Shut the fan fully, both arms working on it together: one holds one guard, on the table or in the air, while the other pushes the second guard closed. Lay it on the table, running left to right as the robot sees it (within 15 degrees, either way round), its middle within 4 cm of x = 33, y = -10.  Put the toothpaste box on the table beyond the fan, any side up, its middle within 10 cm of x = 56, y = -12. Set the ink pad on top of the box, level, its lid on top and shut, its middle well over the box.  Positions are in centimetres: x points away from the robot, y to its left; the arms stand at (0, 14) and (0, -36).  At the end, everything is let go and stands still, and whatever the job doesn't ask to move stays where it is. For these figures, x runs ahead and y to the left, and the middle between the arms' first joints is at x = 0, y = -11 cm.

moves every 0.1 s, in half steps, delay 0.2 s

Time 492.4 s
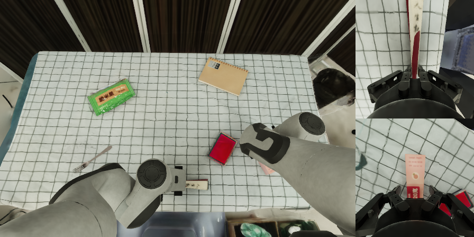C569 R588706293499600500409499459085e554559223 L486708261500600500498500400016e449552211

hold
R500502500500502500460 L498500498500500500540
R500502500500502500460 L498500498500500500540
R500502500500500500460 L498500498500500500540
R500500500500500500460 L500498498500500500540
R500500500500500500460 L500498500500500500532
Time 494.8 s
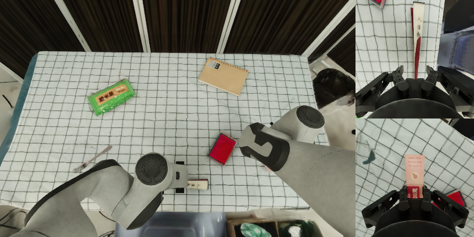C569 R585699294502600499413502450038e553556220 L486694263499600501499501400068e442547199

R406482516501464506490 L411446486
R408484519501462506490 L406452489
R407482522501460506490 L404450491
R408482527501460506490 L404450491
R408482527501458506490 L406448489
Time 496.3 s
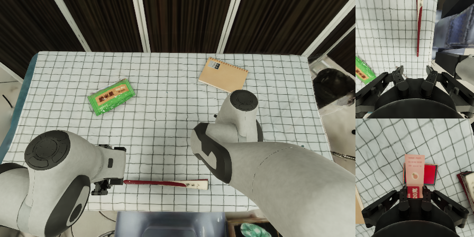C569 R543697304501600500454500411038e543557219 L447666266500600500500500400068e424545165

R426490529499464504490 L479488493
R420488529501462504490 L490496492498506502500
R409488533501460504490 L492500492496506501500
R404488534500458502490 L492502492496504501500
R409490533500460502490 L493500494
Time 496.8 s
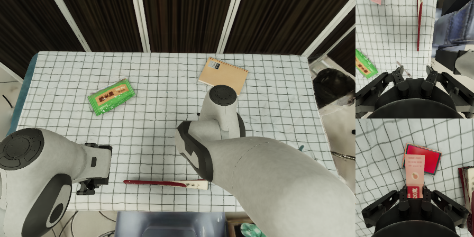C569 R529697308501600500471500404038e539559221 L441663266500600501500501400068e423547160

R406490535499460504490 L492500498
R406490537499458504490 L494498501
R410490535499460504490 L496498501
R412492536499460504490
R419496533499462504490
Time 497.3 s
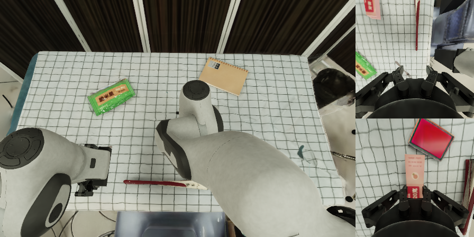C569 R513698312501600500493500400038e535562224 L440663265500600499498499400068e423547160

R428498531500464502490
R449496526500474502490
R467504519499482504490
R480510516499488504490
R487512513499490504490
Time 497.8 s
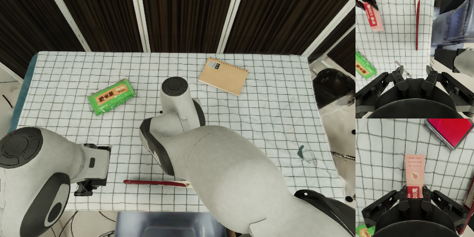C569 R501700316501600500511500401038e531567227 L440663265500600499498499400068e423547160

R487506512499492504490
R487502513501494504490
R487500513501494506490
R487500513503494507490
R487500513503494507490
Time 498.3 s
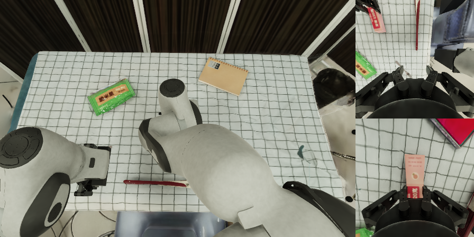C569 R500704316502600498513498401038e529569230 L440663265500600499498499400068e423547160

R485500513503494507490
R485506513503494507490
R485506513503494507490
R485504513503494507490
R485504513503494507490
R485502513503494507490
R485502513503494507490
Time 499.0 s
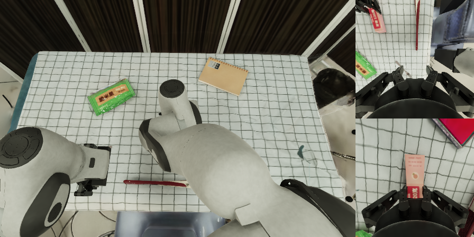C569 R500705316503600498513498401038e529570230 L440663265500600499498499400068e423547160

R485502513503494507490
R485502513503494507490
R485502513503496507490
R488502510501498504490
R490502508
R490502506
R490502506
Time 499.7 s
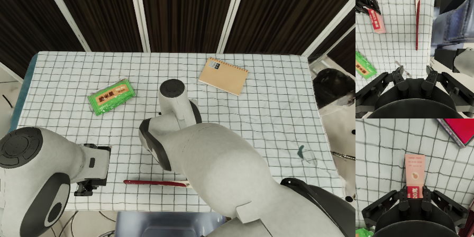C569 R500705317502600499515499401038e529571231 L440663265500600499498499400068e423547160

R491502504
R491502504501498504540
R491502504501498504540
R493502505501498504540
R495498503501500504539
R500492502500500502530
R502488500500500502522
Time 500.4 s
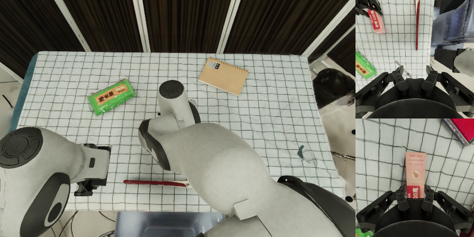C569 R498707317501600499516499401059e529571232 L440663265500600499498499400068e423547160

R500488498500500502514
R501490496500500502505
R501492494
R502492492
R502492492
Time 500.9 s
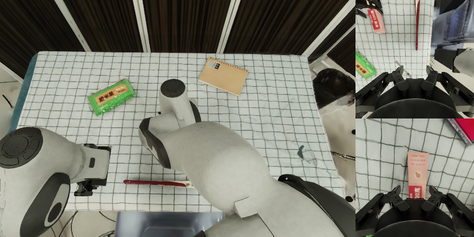C569 R498707318500600500516500401085e529572232 L440663265500600499498499400068e423547160

R502494492
R502496490
R504498491
R504500491
R503480495
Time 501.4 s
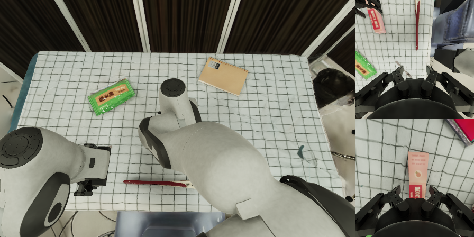C569 R498706318499600500516500401085e529571231 L440663265500600499498499400068e423547160

R502458498
R513428495500496500500
R525406489500492500500
R552426477504480501500
R577454466506468501500
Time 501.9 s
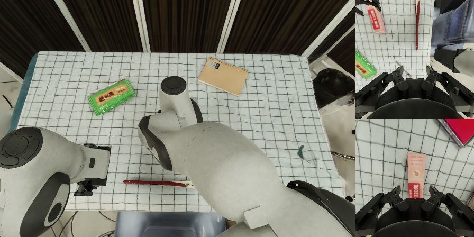C569 R499700317499600500517500401085e531568229 L440663265500600499498499400068e423547160

R578482464506468501500
R582502463508466502500
R582510465510464502500
R570510468510466502500
R573506467509464504500
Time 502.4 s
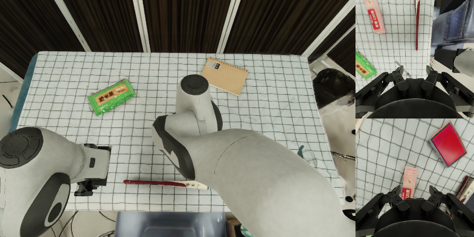C569 R511693312497600501534502406085e539560222 L440663265500600499498499400068e423547160

R575502465511462505500
R570500470511464505500
R574500469511464505500
R577500468511462505500
R568500472511466505500
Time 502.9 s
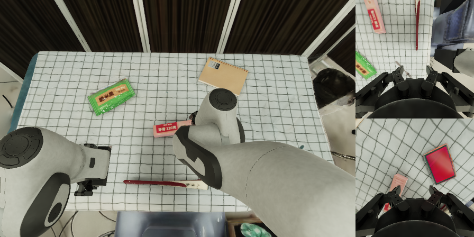C569 R526695305494600503554506416085e546556218 L440663265500600499498499400068e423547160

R572500471511464505500
R576500472511462505500
R569500474511466505500
R574504473511464505500
R571508475511464505500
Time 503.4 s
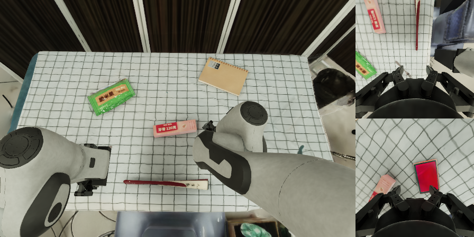C569 R541696299489599505572511432085e552553214 L440663265500600499498499400068e423547160

R560508480510468502500
R541522493508480500500
R520532502506488499500
R505540507506494499500
R497536512
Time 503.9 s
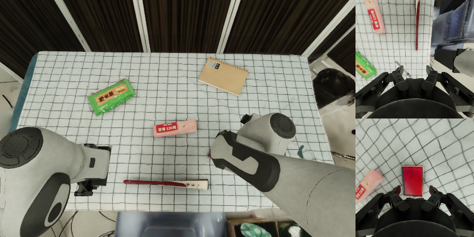C569 R554698293485599506583516447085e557552213 L440663265500600499498499400068e423547160

R498538516
R500536518
R502536519
R502534519
R502532521
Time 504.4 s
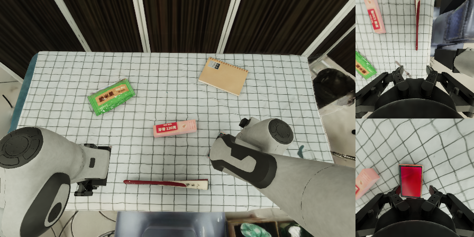C569 R553702292485599507584516449085e558554215 L440663265500600499498499400068e423547160

R499532522
R499528524
R498526526
R498522528
R500518529
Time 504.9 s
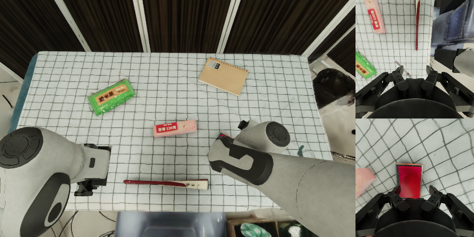C569 R553706291485599507585516449085e559555218 L440663265500600499498499400068e423547160

R500514529
R500514529
R500512527
R500512527
R501512523
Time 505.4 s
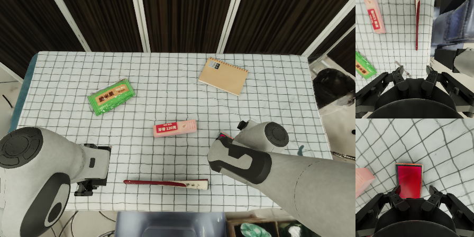C569 R553707291485599507585516449085e559556219 L440663265500600499498499400068e423547160

R500512516
R500508508
R499502504
hold
R500494498
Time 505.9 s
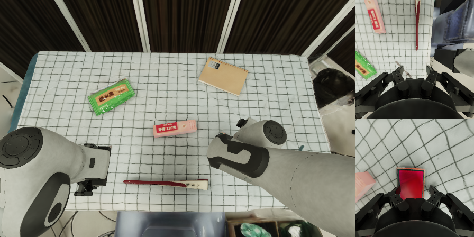C569 R553709294485599508584517449085e559558222 L440663265500600499498499400068e423547160

R500494498
R501496496
R501496496
R501496496
R501496496
R501496496
R501496496
R499496496
R499496496
R499496496
R499498494
R499500496
hold
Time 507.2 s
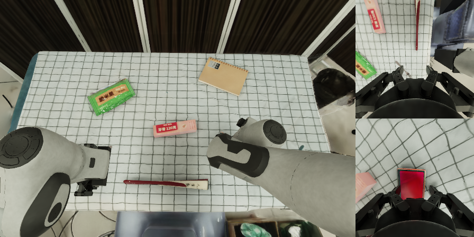C569 R553708295485599509584517449085e559558222 L440663265500600499498499400068e423547160

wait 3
R489500502
R480500506
R476500507
R475500511
R479502512498504498500
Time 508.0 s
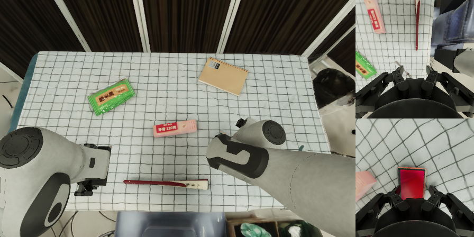C569 R552708294485599508585517450085e559558222 L440663265500600499498499400068e423547160

R482502515497504495500
R486504517494504489500
R490506518491504484500
R490510518488504481500
R490514518486504480500
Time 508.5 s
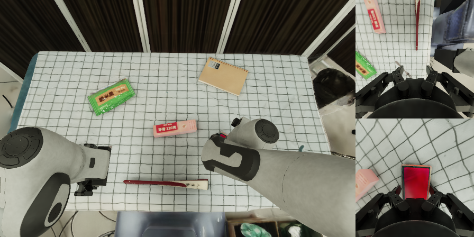C569 R549708295487599508585515450085e556558222 L440663265500600499498499400068e423547160

R494516517486504480500
R498520516487504483500
R505520515491504486500
R507520514494502490500
R509518514495502493500
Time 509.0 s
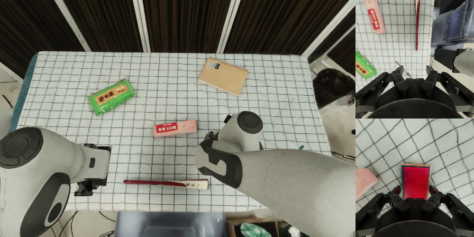C569 R546708295497600502586504449085e550558222 L440663265500600499498499400068e423547160

R510516512495502495500
R510514512497502495500
R508514512497502495500
R506512511497502495500
R502510509
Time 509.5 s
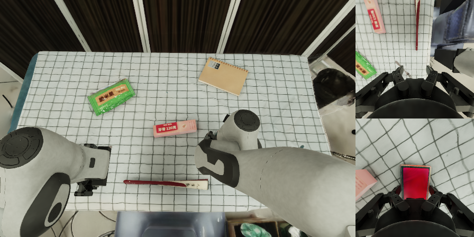C569 R547709296498600500586502449085e549559223 L440663265500600499498499400068e423547160

R499506506
R500502502
hold
hold
R500496498
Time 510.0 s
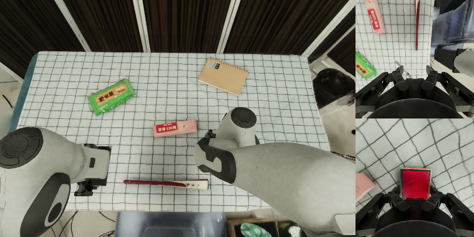C569 R547711297500600499585499448085e548561225 L440663265500600499498499400068e423547160

R500496498
R500496498
R500496498
R500496498
R500496498
R500496498
R500496498
R500496498
R500496498
R501498496
R501498496
R501500496
R501500496
R501500496500500500460
R501500496500500500460
R500500498500500500460
R500502498500500500460
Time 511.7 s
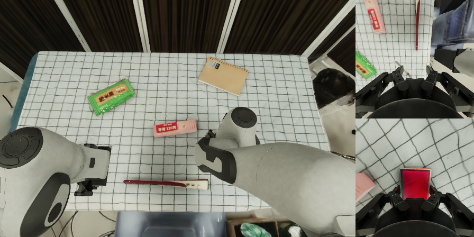C569 R547710297500600499585499448082e548560225 L440663265500600499498499400068e423547160

R500500500500500500460
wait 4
R500488500
R500476500
R498440502
R495408503
R468410515502494500490
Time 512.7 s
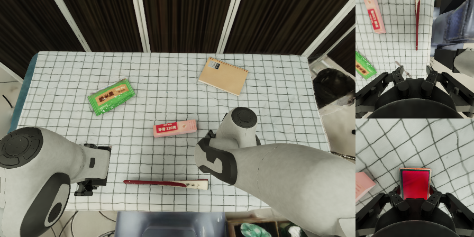C569 R547709297500600499586499448082e548559224 L440663265500600499498499400068e423547160

R441426524502486500490
R438454523502484500490
R422482528500482500490
R414498536498478500490
R412506544498478500490
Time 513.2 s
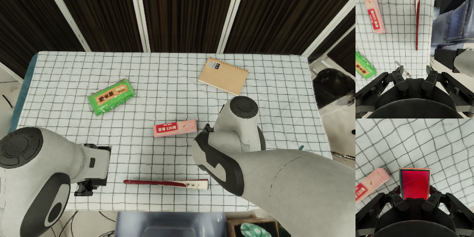C569 R542696299500600500589500454082e548554216 L440663265500600499498499400068e423547160

R406510553498476500490
R403516558498474500490
R407518557498474500490
R405520559498474500490
R405520559498472500490
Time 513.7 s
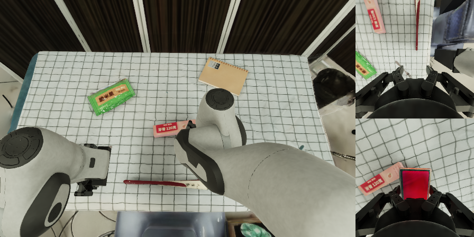C569 R527694304501600500594499467082e545556218 L440663265500600499498499400068e423547160

R409518558500472502490
R430518548500478502490
R441516542498482502490
R449516538498484500490
R451514536498484500490
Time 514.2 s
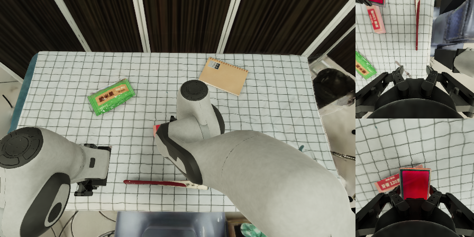C569 R512695311501600500598500480082e540560223 L440663265500600499498499400068e423547160

R452514532498484502490
R455514529498486502490
R461514526498488502490
R464514525498488502490
R464514525500488502490
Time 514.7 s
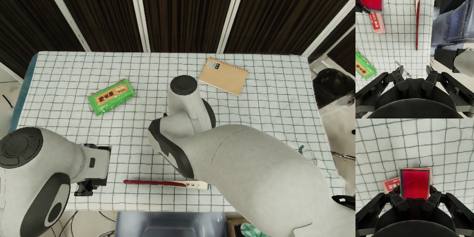C569 R506695314501600500599499486082e538563226 L440663265500600499498499400068e423547160

R464514523500490502490
R467514521500490500490
R471514518498492500490
R476514517498492502490
R480514516
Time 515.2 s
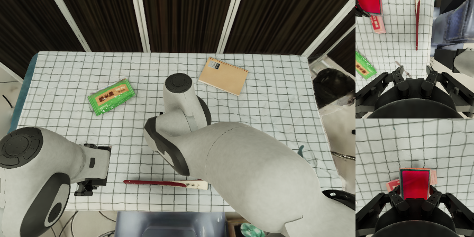C569 R503695316501600500599499490082e537564227 L440663265500600499498499400068e423547160

R482512515
R485512513
R485512513
R485512511
R488510508
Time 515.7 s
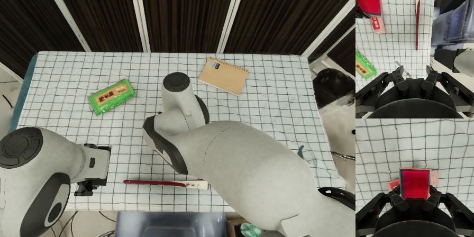C569 R502696317501600500600499492082e537565228 L440663265500600499498499400068e423547160

R491506504
R496502501
hold
R498496498
R501496496
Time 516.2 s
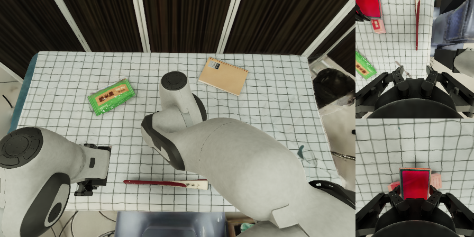C569 R501698318501600499600499494082e536567230 L440663265500600499498499400068e423547160

R501496496
R501496496
R501496496
R503496497
R503496497
R503496497
R503496497
R503496497
R503496497
R501498496
R501500496
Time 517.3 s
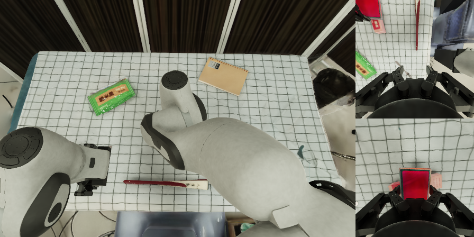C569 R500697319500600499600500493082e536567230 L440663265500600499498499400068e423547160

R501500496
hold
hold
hold
hold
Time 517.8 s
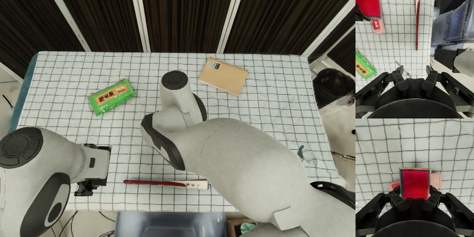C569 R500697318500600499600500493082e536567230 L440663265500600499498499400068e423547160

hold
R500508502
R500514502
R500516502
R499520504
R499524506
R496526509
R495528511
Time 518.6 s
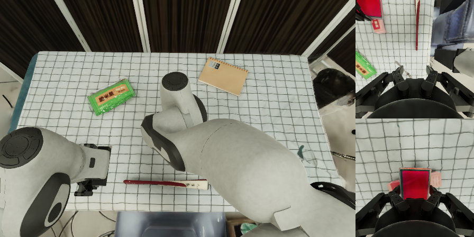C569 R501698317500600498600499493082e536567230 L440663265500600499498499400068e423547160

R495530513
R495526513
R495522513
R495518515
R495516515
